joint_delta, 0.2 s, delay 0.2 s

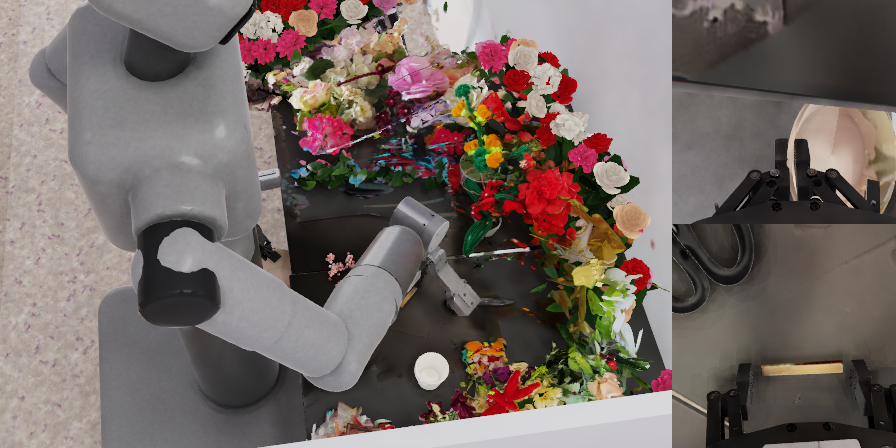R joints 33 3 -76 -56 131 -12 -67, 329 4 14, 1 0 -100, -73 -69 0, 62. L joints 41 8 5 -63 -28 -11 -30, 95 153 -50, 63 -40 -66, 2 -85 53, 4. Camera 106 -642 1410, 7 50 -86, 99 -14 0

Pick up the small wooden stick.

R498497502507499503501501 L491505539488488502535496
